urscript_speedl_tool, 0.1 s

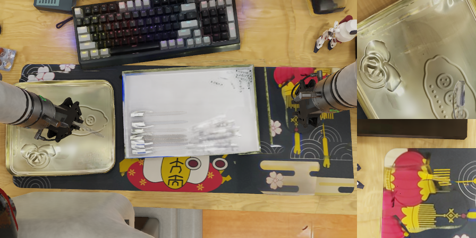R 218 624 84, 0 100 0, 4 0 -100, 18. L -250 651 56, 7 100 -4, 44 0 90, 8. Camera 714, -4 99 10, 100 4 0

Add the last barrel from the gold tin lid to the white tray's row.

speedl(in_tool([0.000, 0.000, 0.000, 0.00, 0.00, 0.00]), a=5) # right
rq_move(183) # right
speedl(in_tool([-0.082, 0.067, 0.004, -0.04, -0.02, -0.28]), a=5) # left
rq_move(255) # left
